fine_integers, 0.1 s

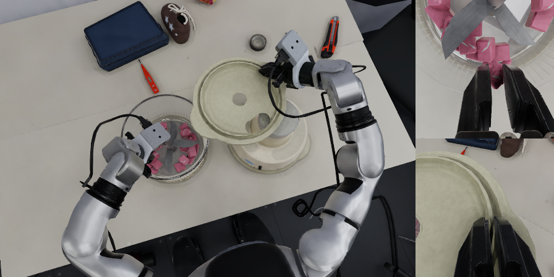R 409 -195 207, 60 55 -59, 59 -80 -15, 7. L 317 131 98, 10 -16 -98, -90 -43 -3, 12. Camera 138 30 831, 24 -7 -97, -30 -95 0
40909,-19509,20742,-23879,-6903,-11353,662,31683,13061,9838,25764,-16323,2683,1202

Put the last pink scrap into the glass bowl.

40934,-19515,20766,-23876,-6920,-11353,0,32022,12941,10014,25765,-16152,2939,1071
